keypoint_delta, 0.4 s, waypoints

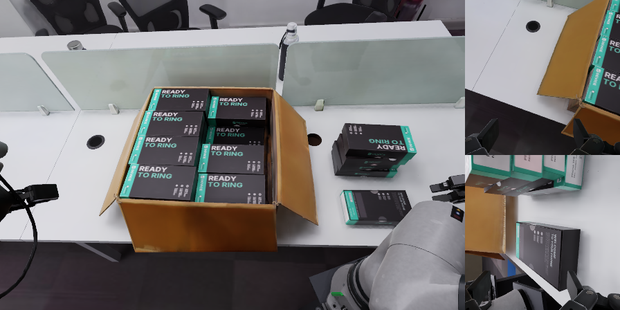R 534 748 335, -85 53 4, 53 85 0, 89. L -441 482 225, -14 88 45, 96 0 29, 89. Camera 859, -5 83 55, 100 6 0

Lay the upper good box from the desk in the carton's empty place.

R483504503501496499490492495
